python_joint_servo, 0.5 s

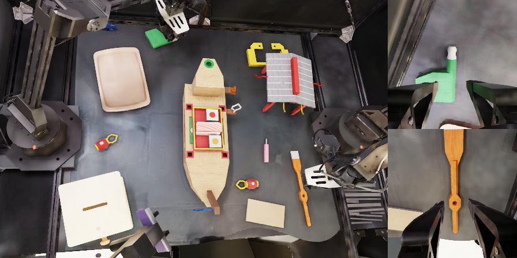R joints 42 -16 52 1 53 130, -156 -308 62, 0 0 -100, 5 -100 0, 32. L joints 44 31 -12 0 68 16, 344 118 56, 2 -4 -100, -89 -46 0, 35. Camera -255 197 861, 31 -18 -93, -4 -98 18
right.servo_j([0.731, -0.272, 0.901, 0.012, 0.926, 2.272])
right.gripper.move(0.032)
left.servo_j([0.759, 0.547, -0.201, 0.006, 1.179, 0.277])
left.gripper.move(0.035)

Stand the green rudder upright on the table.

right.gripper.move(0.033)
left.servo_j([0.757, 0.624, -0.234, -0.005, 1.118, 0.299])
left.gripper.move(0.036)
